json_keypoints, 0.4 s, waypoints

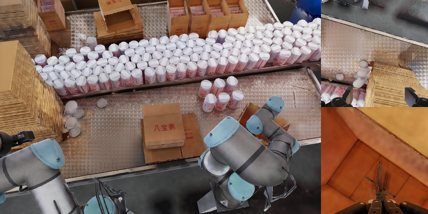R 273 -519 65, -6 0 -100, 16 99 -1, 3. L 219 510 512, 36 10 -93, -27 96 0, 87. Camera -116 70 1254, 47 -8 -88, -16 -99 0
{"right": {"points": [280.8, -517.9, 184.5, 271.4, -529.8, 64.9, 275.0, -507.2, 64.6]}, "left": {"points": [176.2, 498.0, 623.7, 204.9, 561.6, 512.3, 233.5, 458.2, 512.2]}}

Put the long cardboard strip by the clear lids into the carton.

{"right": {"points": [278.7, -516.9, 169.9, 269.3, -527.3, 50.3, 272.5, -507.3, 50.0]}, "left": {"points": [176.4, 498.0, 623.9, 204.9, 561.7, 512.5, 233.7, 458.1, 512.5]}}
